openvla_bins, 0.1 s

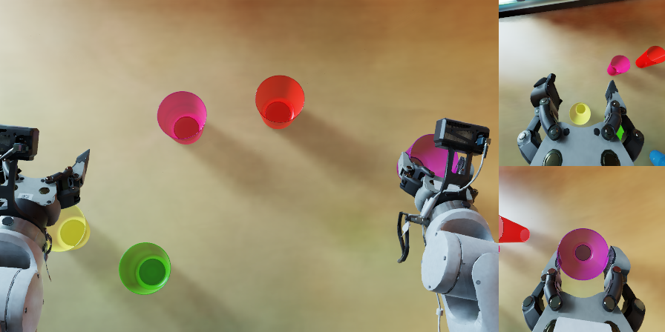R 273 -4 1103, 0 -54 84, 97 20 13, 81. L -265 -17 967, 6 -67 74, 100 9 0, 85. Camera 1174, 0 -21 -98

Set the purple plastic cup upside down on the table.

114 128 122 132 107 129 86 134 128 127 127 140 127 179
